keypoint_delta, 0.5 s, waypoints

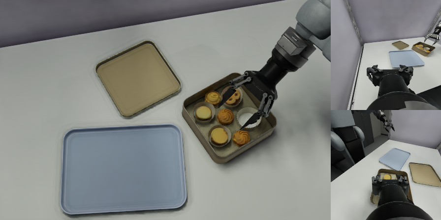R 157 902 390, -59 66 -47, -63 -1 77, 73. L -292 842 98, 5 60 80, 100 -1 -5, 102. Camera 1005, 0 91 41, 100 0 0

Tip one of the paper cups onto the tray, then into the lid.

R501502510513505503513508491
